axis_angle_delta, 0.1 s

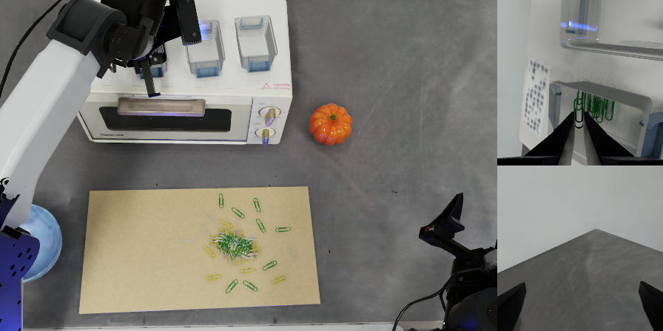R 210 -403 197, 91 -40 -7, -41 -86 -30, 88. L 484 99 245, 62 -3 -79, -78 -19 -60, 6. Camera -5 2 857, 41 -8 -91, -3 -100 7

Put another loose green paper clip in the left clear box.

right position: 0.0 0.0 0.0; rotation: -0.08 0.02 1.00 0.1
left position: 0.0 0.0 0.1; rotation: 0.12 -0.96 0.24 0.4; gripper: 1.9
